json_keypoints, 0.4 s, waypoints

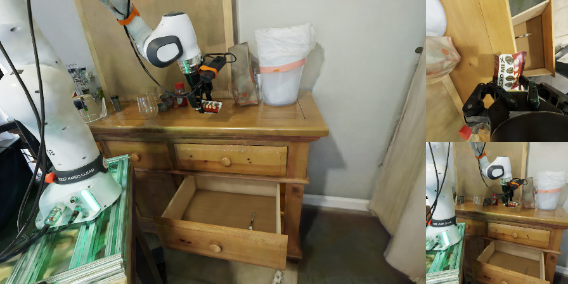R 435 212 80, 22 19 -96, -73 -62 -29, 70. Camera 224 -584 354, 24 85 -47, 94 -32 -11
{"arm": {"points": [408.4, 188.7, 195.0, 467.3, 239.5, 93.2, 402.2, 183.7, 67.2]}}

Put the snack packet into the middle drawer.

{"arm": {"points": [422.5, 89.8, 179.9, 477.4, 109.5, 65.8, 392.8, 81.7, 55.5]}}
